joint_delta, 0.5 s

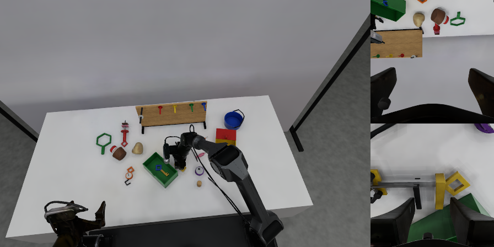R joints 26 139 -92 26 44 -79, 364 -1 29, -3 30 -95, -100 -3 2, 51. L joints -4 -2 -27 -1 63 4, 110 295 303, 86 -8 -50, 9 100 1, 99. Camera -89 -33 1042, 56 -3 -83, -8 -100 -2

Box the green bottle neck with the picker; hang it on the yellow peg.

R503513507507472489501
